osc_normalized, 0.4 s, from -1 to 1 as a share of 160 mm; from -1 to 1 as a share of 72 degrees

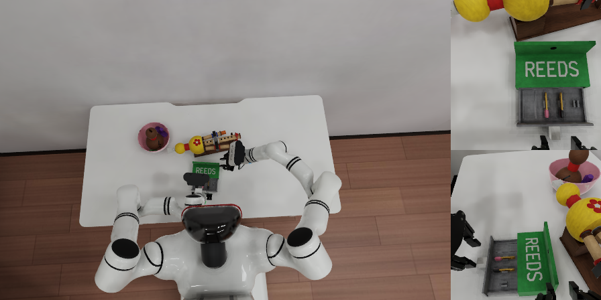R 361 -38 90, 10 61 -79, 99 -12 3, 24. L 228 59 62, 25 -2 -97, -15 -99 -2, 35. Camera 42 -31 1300, 30 -2 -95, -6 -100 0

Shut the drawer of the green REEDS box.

[0.000, 0.000, 0.000, 0.000, 0.000, 0.000, 0.28, -0.032, -0.009, -0.009, -0.009, 0.016, 0.024, -0.11]
